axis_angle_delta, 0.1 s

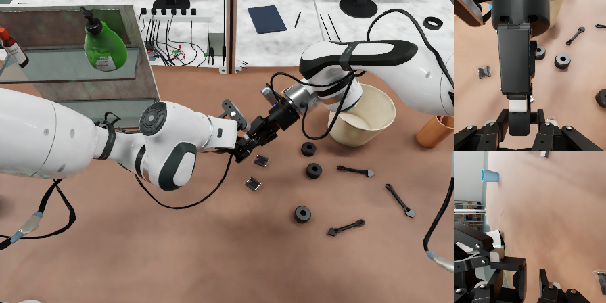R 470 -44 182, -45 75 -49, 25 -42 -87, 49. L 467 -43 187, 33 -56 -76, -86 -51 0, 39. Camera 14 2 887, 53 0 -85, 2 -100 1

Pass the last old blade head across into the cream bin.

right position: -0.1 -0.3 0.1; rotation: -0.85 -0.52 -0.08 0.5; gripper: 4.8
left position: 0.0 0.0 0.0; gripper: 0.0
